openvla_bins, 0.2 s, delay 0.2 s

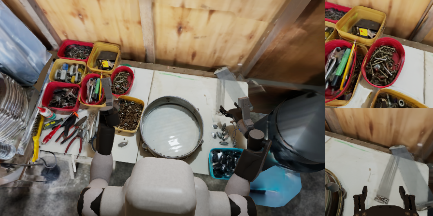R 350 -9 1078, -19 -55 81, 98 -19 9, 70. L -246 -46 1134, -6 -30 95, 98 -18 1, 4. Camera 1159, 1 -36 -93

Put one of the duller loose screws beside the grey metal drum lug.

128 128 128 128 128 128 255 123 155 118 130 141 163 0
